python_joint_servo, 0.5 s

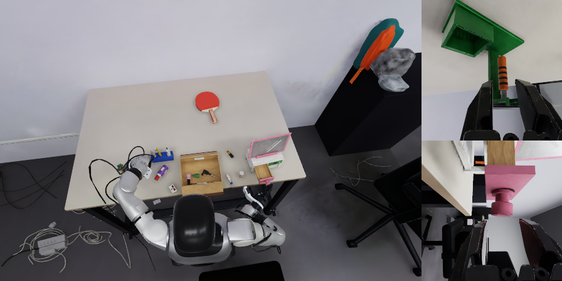R joints 3 -51 36 -24 35 84 -90, 218 -324 68, 71 -70 3, 0 4 100, 35. L joints -91 57 -126 24 4 18 -59, 344 346 74, 20 62 -76, -95 31 1, 23. Camera -134 -40 1051, 54 -2 -84, -5 -100 -1
right.servo_j([0.059, -0.887, 0.633, -0.419, 0.619, 1.462, -1.568])
right.gripper.move(0.035)
left.servo_j([-1.588, 1.000, -2.204, 0.427, 0.065, 0.308, -1.033])
left.gripper.move(0.023)

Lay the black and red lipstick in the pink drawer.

right.servo_j([0.255, -1.196, 0.710, -0.754, 0.412, 1.136, -1.290])
right.gripper.move(0.027)
left.gripper.move(0.024)
